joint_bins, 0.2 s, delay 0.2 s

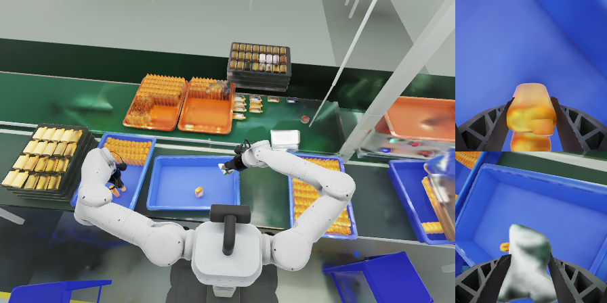R joints 12 -46 -16 -106 145 40 -22, 418 28 205, 12 61 -78, 47 -73 -49, 41. L joints 151 21 -113 -61 -41 18 -61, 362 581 67, 1 0 -100, -74 -67 0, 40. Camera -189 10 1273, 55 1 -83, 5 -100 2

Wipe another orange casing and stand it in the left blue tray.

128 128 128 128 128 128 128 0 132 130 127 131 126 127 128 179
